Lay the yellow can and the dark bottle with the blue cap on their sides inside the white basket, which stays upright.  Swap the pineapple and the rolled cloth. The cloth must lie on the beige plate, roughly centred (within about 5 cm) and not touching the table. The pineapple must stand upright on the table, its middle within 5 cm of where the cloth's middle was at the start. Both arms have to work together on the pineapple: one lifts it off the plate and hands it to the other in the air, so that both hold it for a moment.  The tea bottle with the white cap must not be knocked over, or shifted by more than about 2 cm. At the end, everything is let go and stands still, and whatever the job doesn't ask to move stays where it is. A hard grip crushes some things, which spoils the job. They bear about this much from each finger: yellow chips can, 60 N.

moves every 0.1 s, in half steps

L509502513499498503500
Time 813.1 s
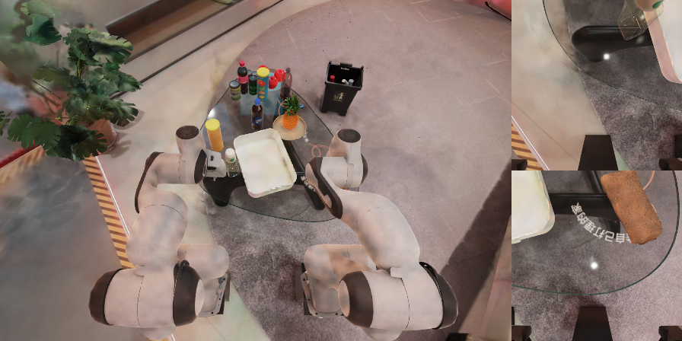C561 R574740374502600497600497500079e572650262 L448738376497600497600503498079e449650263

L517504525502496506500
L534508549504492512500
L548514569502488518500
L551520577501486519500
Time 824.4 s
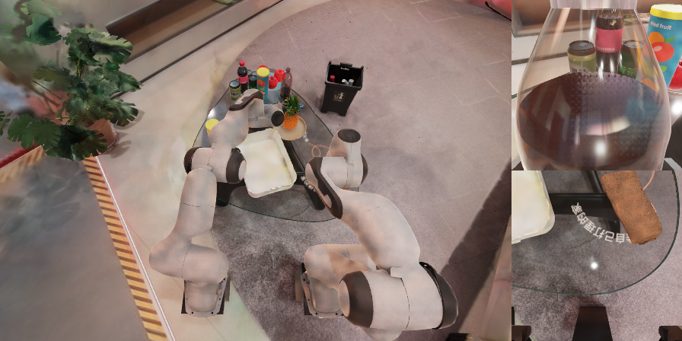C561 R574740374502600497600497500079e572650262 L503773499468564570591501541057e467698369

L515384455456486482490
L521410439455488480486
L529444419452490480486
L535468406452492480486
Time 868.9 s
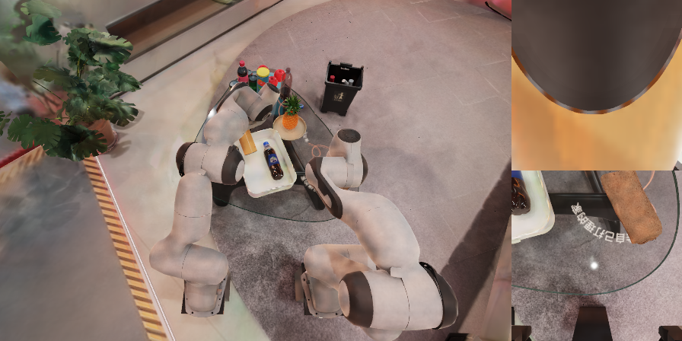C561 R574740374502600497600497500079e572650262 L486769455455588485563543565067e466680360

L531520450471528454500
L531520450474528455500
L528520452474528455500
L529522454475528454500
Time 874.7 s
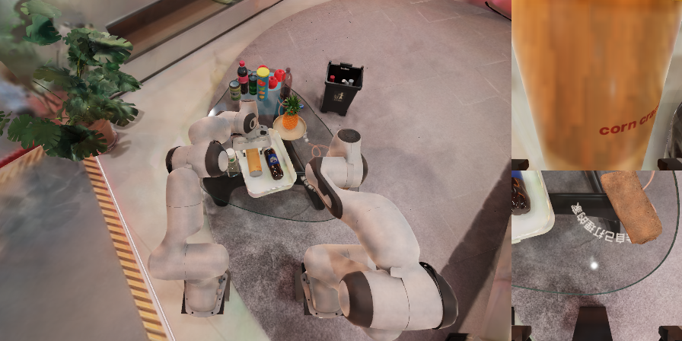C561 R574740374502600497600498500079e573650262 L498798442507589454599500516078e453693369

R515486557503484508500 L499460503
R520482586504476512500 L499440503502502499500
R521486595503474515500 L498434501
R519494608501474516500 L494428502502508496500
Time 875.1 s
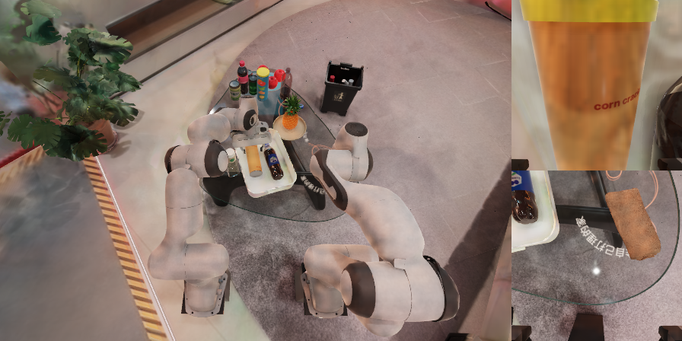C561 R578736381499600500600501509079e574648267 L498792444508590456599499515078e453690368

R514500616501474519500 L491428501501512494500
R511502621502472520500 L489430502503514493500
R507504602501478516500 L490444500500512493500
R508506604504478517500 L487448506503516491500
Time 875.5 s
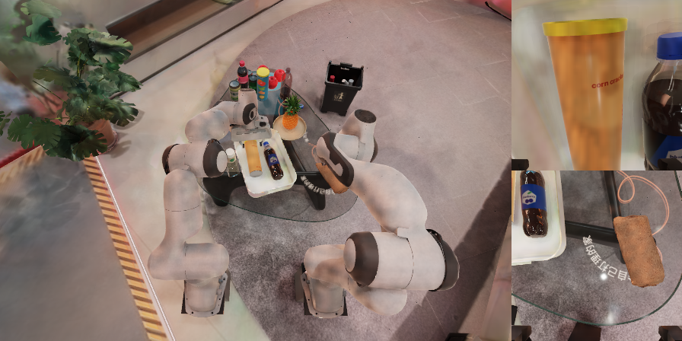C561 R581736394491600501597508521079e576645281 L497783446507591459600496509078e452685365

R508508606507478517500 L484448511505520487500
R508508614508476519500 L481444515506524484500
R506508598506480515500 L483452514505520487500
R507514602507480517500 L482450517505520487500
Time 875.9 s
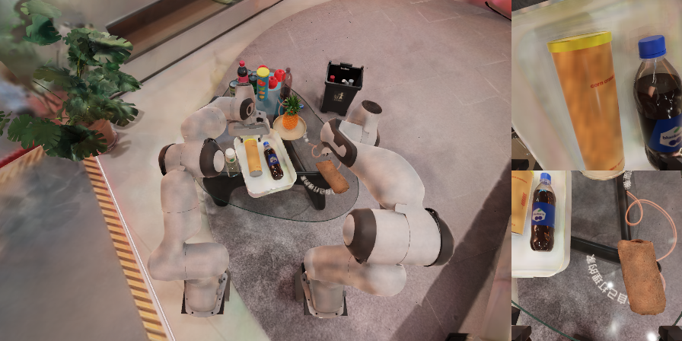C561 R583736406483599503594515531079e577644293 L495776449509592462599489497078e451683364

R506518608510480518500 L482450520507522485500
R507520616512478521500 L480446524507526485500
R508518599510482515500 L483454521506522488500
R508522604511482516500 L481452525508522487500
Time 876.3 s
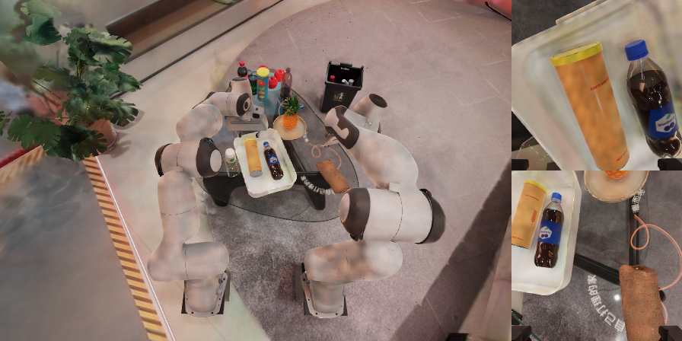C561 R584738418474596506589522540079e577645305 L493770451511593466597483485078e449681363

R503526607514482517500 L480450528508522487500
R503528614516480520500 L479448529510526486500
R504526597513482515500 L481454525509520489500
R504532601513484515500 L479454526509522489500
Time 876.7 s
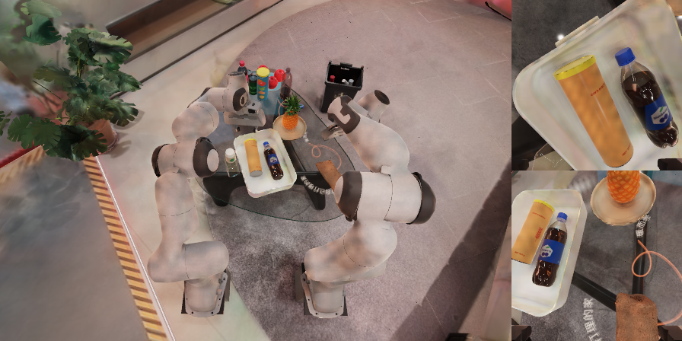C561 R585741430465593511584526548079e577647317 L490764455514594470594478473078e447679362

R501534604515484519500 L479452526511522488500
R500536609519482521500 L477448530513526487500
R503530593514484517500 L481456525509520489500
R503536593517484518500 L479454526511520488500
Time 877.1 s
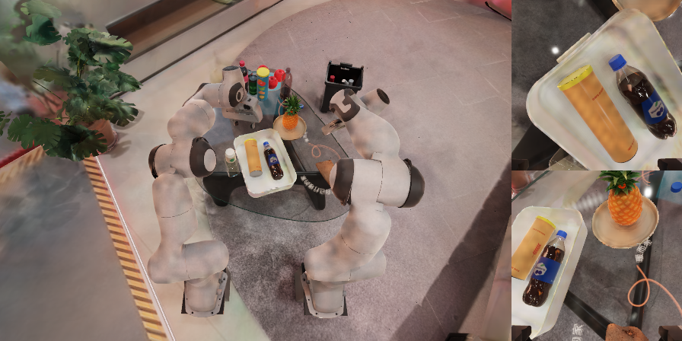C561 R585745442457589515578528556079e577652329 L488758458516595474588474461078e445678361

R496538597519484521500 L480452528513522487500
R492540605523484523500 L477448530514526485500
R493534585518486519500 L481456525511520488500
R490538587521486520500 L481454525513520487500
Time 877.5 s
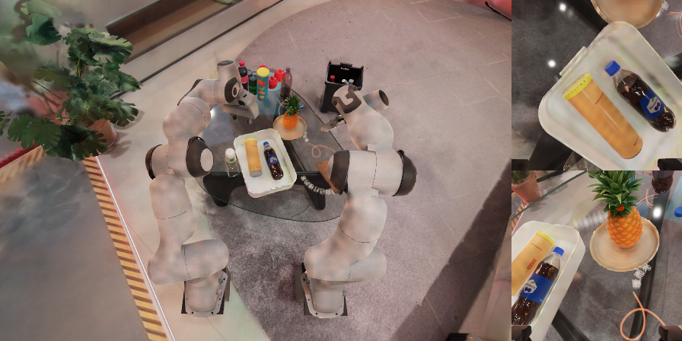C561 R584751453448583521572529563079e578658339 L485752461519596478581472449078e443677360

R486540592524486520500 L482452527514522485500
R482542597528486522500 L480448528516524484500
R478550602531486525500 L477440530516526481500
R475554605533484526500 L475436531518528480500
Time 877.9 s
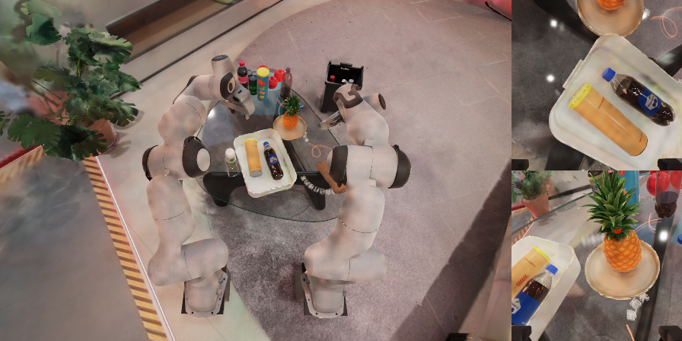C561 R582756464439574528565527571079e580665348 L483745465523596483571472436078e441676359

R475554597531486525500 L476440529518526480500
R471552595536486524500 L476440529519528482500
R465552597539488524500 L475438527521530481500
R467542586536490521500 L478444525519526482500
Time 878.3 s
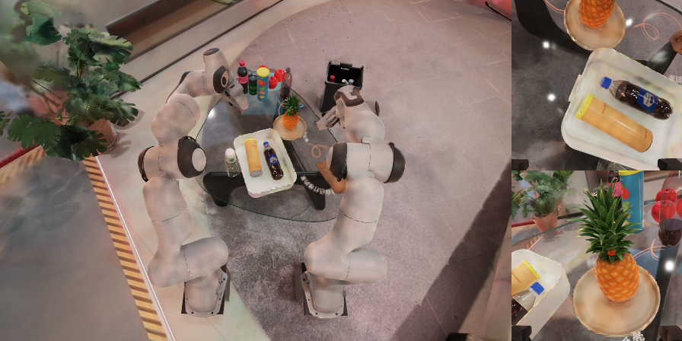C561 R578763473431564534559523577079e583673356 L480738468528595488560473425078e439675358

R460542586538490520500 L477440523521528481500
R454542585541490520500 L475436524522530482500
R459534574537492518500 L478444520519526485500
R455536572539494517500 L476436521522528482500
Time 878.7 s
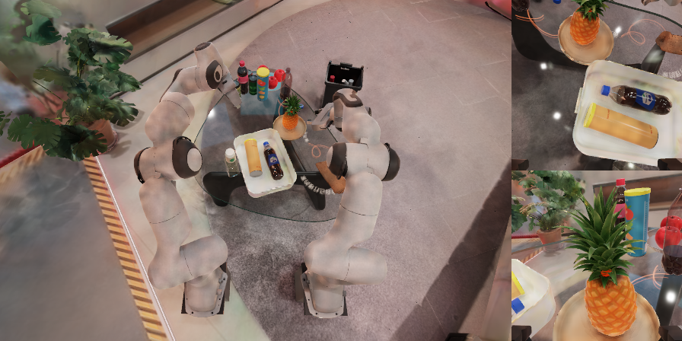C561 R571769482424551540554514583079e586683362 L477731471534594494546478414078e436674356

R454534571540494519500 L475432520524532481500
R465524555532496515500 L480446516519526485500
R474518547525498512500 L476444514519526485500
R483512539521500510500 L477446513519526485500
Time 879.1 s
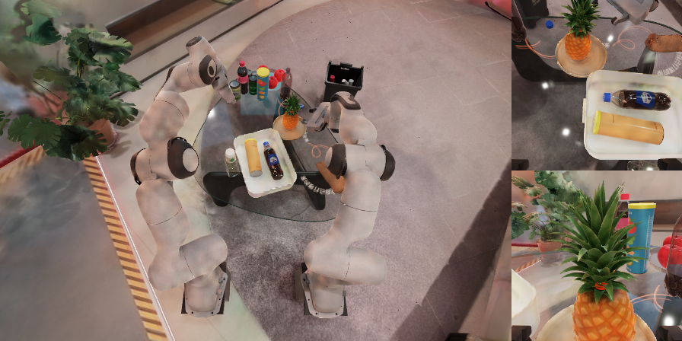C561 R565774489420540545551505586079e587691367 L475723473541591499529486405078e433673355

R487504533518500509500 L478446510519526485500
R492500527515500507500 L478448508517522486500
R494500523509500506500 L480454506514518488500
R496500519508500504500 L482460505510516490500
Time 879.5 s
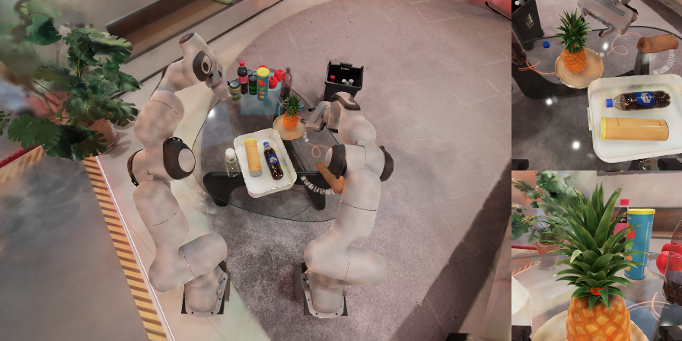C561 R564775491420538546550502586079e587693367 L473717474545589502517493402078e431673354

R497500517506500505500 L483464504509514492500
R496500515506500505500 L485468503509512492500
R496502515506500505500 L486474500505508494500
R496502512506500505500 L483474500505508494500
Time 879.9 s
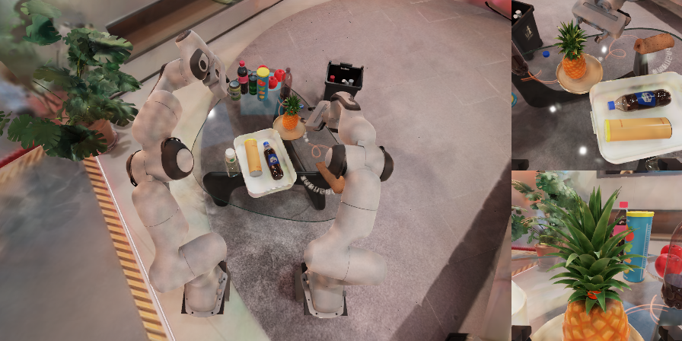C561 R564774492419536547550501586079e587694368 L472714475547588503511498401078e431672354

R498502508 L483472500505510494500
R499502506 L486474500505508494500
L486476500501506494500
L487482499
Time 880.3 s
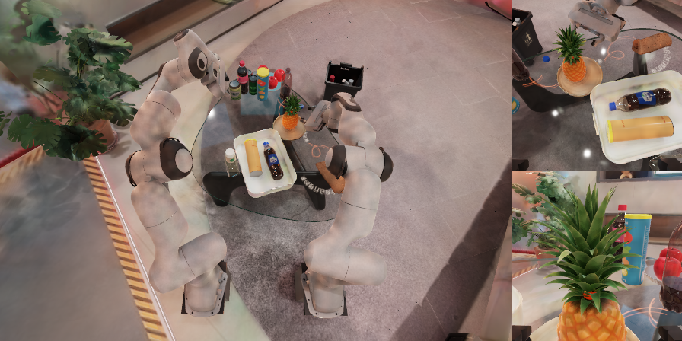C561 R564775493419534547550500586079e588696368 L472712475549587504507501400078e430672354

R499496498 L487484499
R499496498 L487486499
L487488499
L488490501
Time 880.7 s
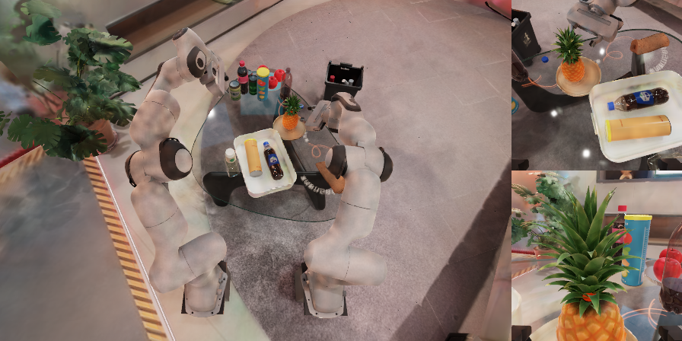C561 R564775493419534547550500586079e588696369 L471711474549587503507500400078e430672354

L492494503
L498500504
L502504506
L505506507
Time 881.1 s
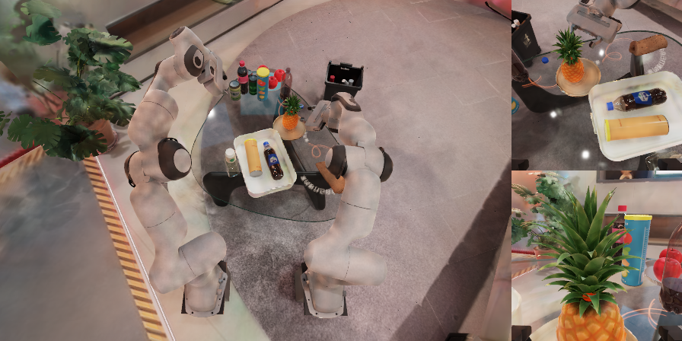C561 R564775493419534547550500586079e588696369 L470710474550587503507500400078e429672354

L503506505
L502504503
hold
hold
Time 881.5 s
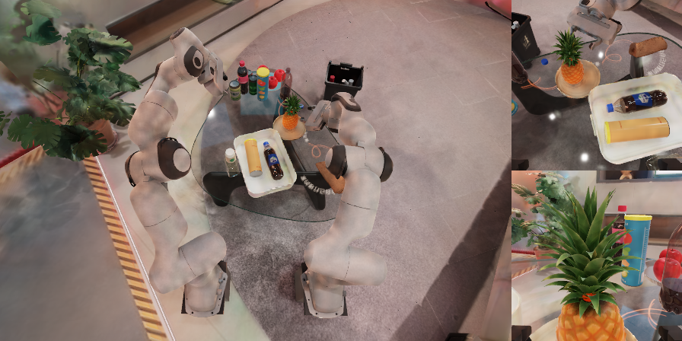C561 R564775493419534547550500586079e588696369 L470711475551586503507499400078e429674354

hold
R499500496
R499502496
R499502496
R499502496
R499502496
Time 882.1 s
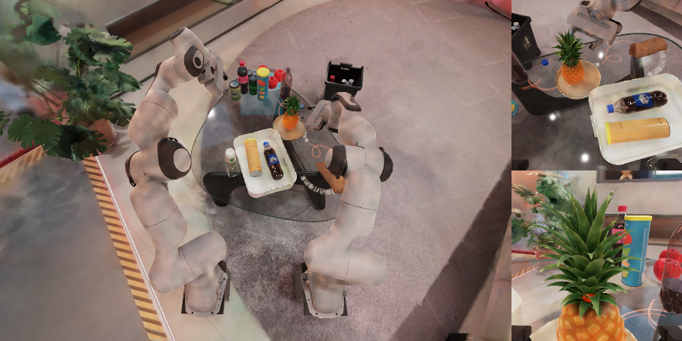C561 R564775493419534547550500586079e588696368 L470711475551586503506499400078e429674354

hold
hold
hold
hold
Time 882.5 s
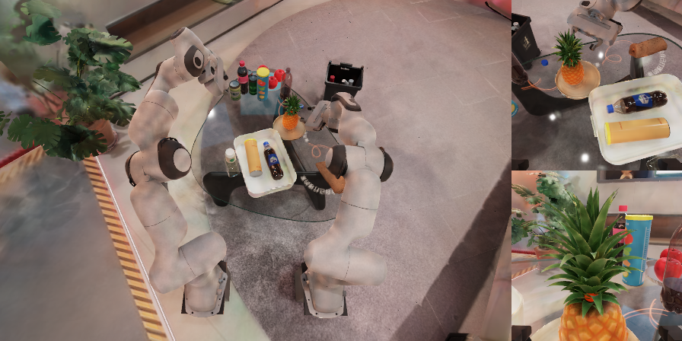C561 R564775492419534547550500586079e588696368 L470711475551586503506499400078e429673354

hold
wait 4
R481500511
R459500518
R444502531
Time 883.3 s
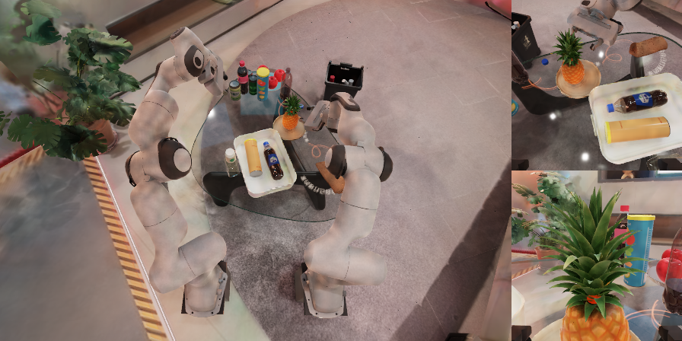C561 R562775492418534546550500587079e587696368 L470710475551586503507499400078e429673354

R436502541
R442502550
R460506547
R470510545
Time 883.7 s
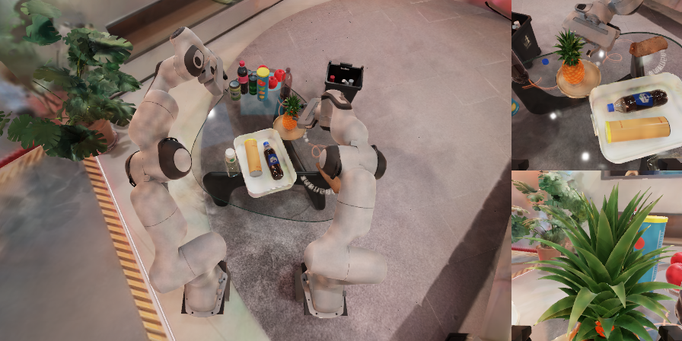C561 R553774495419536546549500587079e583697369 L470710475550586503507500400078e429673354

R480514541
R481514540
R480512538
R479510536
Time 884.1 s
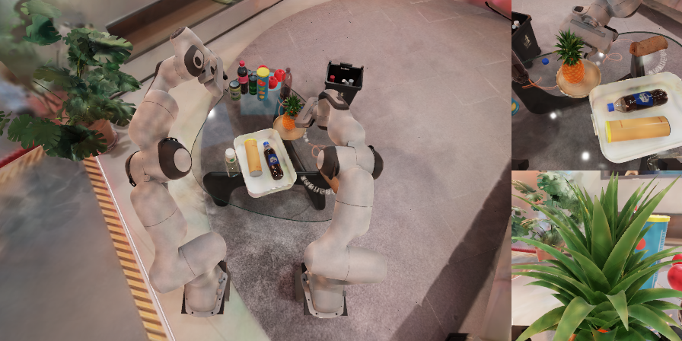C561 R551774497418535546549500587079e582699371 L470710475550586503507500400078e429673354

R478508535
R478508532
R479508529
R487508526
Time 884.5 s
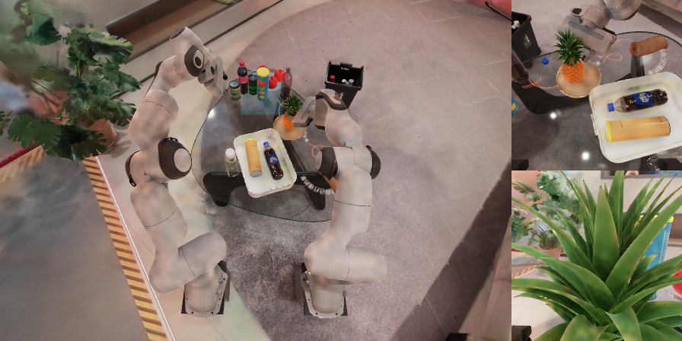C561 R548775498418535546549500587079e580700371 L470710475550586503507500400078e429673354

R491508526
R495508525
R497506524
R499506523
R499506523
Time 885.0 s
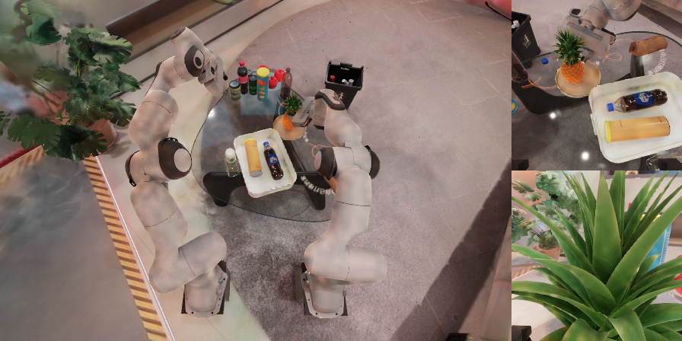C561 R547775499419535546549500587079e580701371 L470711475550587503506499400078e429673354

R498506521
R498500518
R500494514
R504490509
